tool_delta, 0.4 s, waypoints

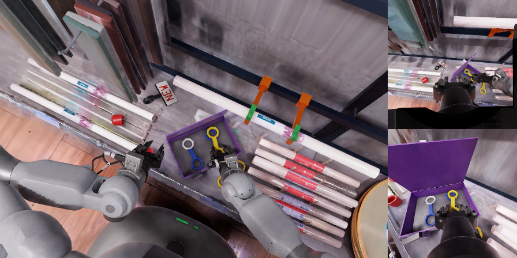R 94 1257 316, -15 74 65, 98 2 21, 35. L -118 1015 262, 21 74 63, 95 0 -32, 34. Camera 1291, 0 96 29, 100 0 0

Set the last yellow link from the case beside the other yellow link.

R502498507500501499465 L500500500500500500501
